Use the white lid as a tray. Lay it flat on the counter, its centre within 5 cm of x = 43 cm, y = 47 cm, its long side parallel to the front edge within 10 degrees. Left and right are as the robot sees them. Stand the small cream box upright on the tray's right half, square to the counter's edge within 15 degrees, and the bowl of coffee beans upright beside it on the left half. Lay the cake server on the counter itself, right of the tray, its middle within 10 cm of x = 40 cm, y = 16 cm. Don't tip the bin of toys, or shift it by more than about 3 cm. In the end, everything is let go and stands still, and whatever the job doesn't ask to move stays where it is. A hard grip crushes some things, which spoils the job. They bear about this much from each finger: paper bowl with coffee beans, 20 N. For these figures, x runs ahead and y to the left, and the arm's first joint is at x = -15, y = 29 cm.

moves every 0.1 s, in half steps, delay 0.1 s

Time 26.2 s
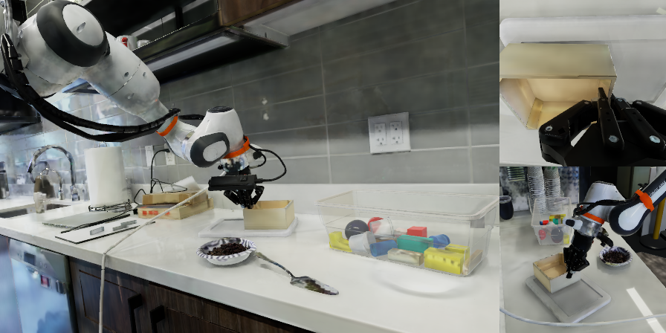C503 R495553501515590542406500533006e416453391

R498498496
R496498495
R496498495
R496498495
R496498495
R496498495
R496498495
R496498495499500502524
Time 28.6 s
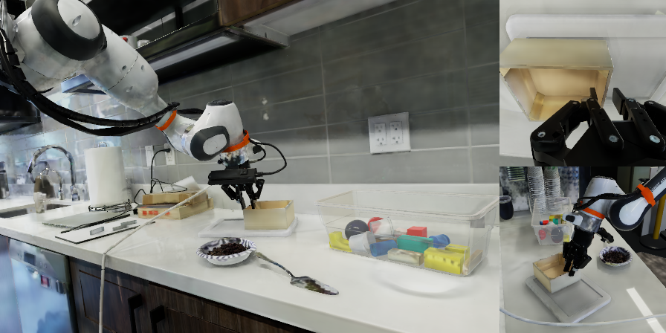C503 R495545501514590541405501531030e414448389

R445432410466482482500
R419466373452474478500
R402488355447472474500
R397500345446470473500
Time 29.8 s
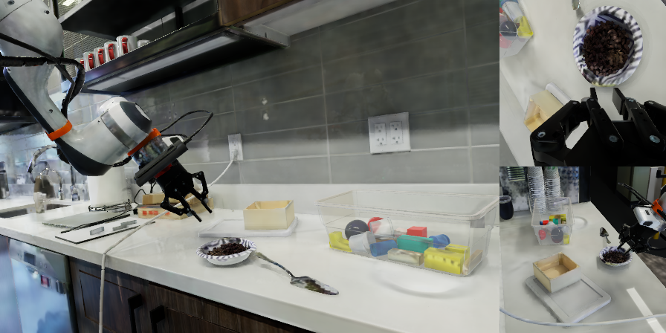C503 R465543447558581507420559485030e380423363

R441510434519482453500
R454498450518486455500
R468496462517486449500
R479492477519486446500
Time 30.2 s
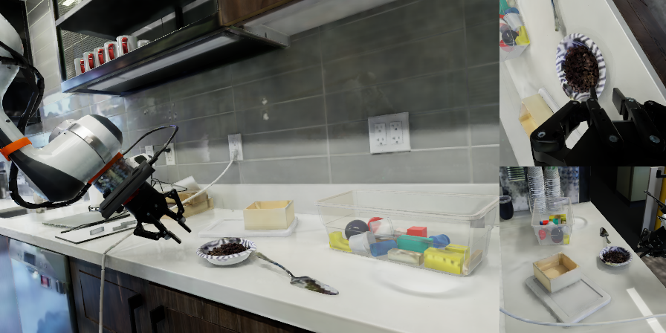C503 R455550434566574514428567482030e363427361

R496498495518488455500
R506502509514490464500
R513496528511492476500
R511490538512494486500
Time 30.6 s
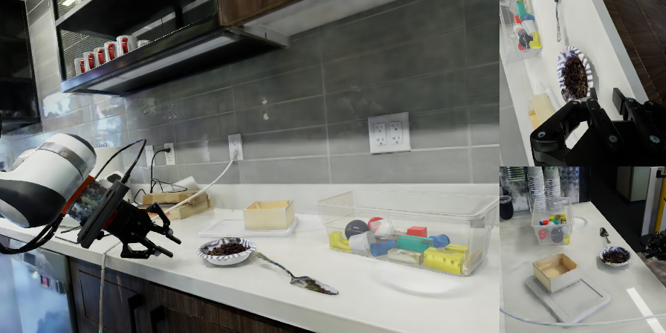C503 R453554427577561519442579481030e337446363

R503484543512496493500
R497486544511498498500
R493488543512498501500
R492488545512498501500
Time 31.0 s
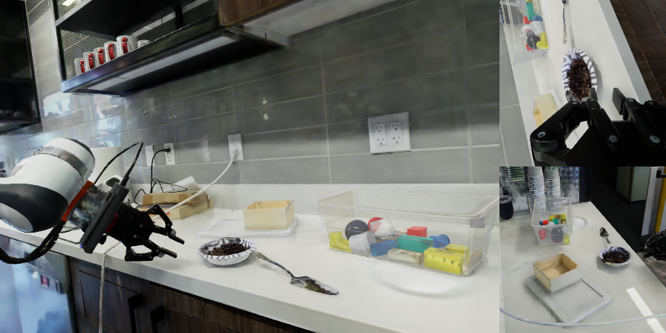C503 R455554426580557519446582481030e333453364

R493490539510496499500
R496492528506496499500
R502496516
R503498507
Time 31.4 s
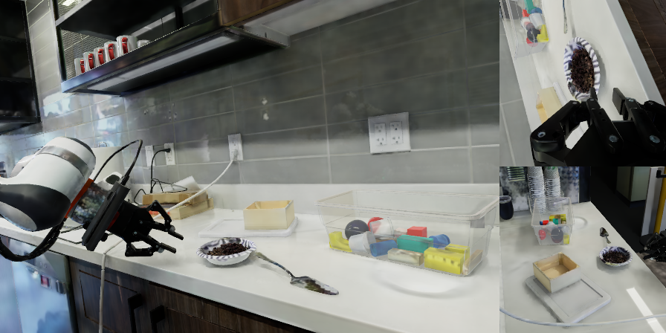C503 R453552431579557523445582484030e332454364

hold
hold
R501504498
R499504497
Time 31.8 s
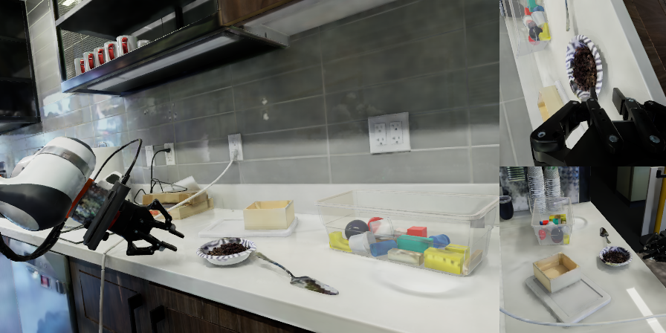C503 R454552432579556523446583484030e332456365

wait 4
R504504501
R509508501
R515510503
R519510503
R516506506
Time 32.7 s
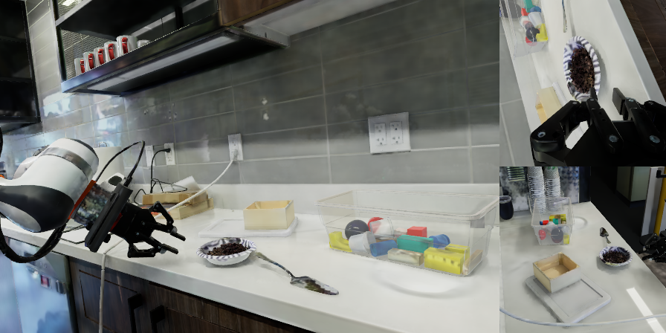C503 R455554432579557523445582484030e332456366

R516504506
R516504506
R516506506
R518508505
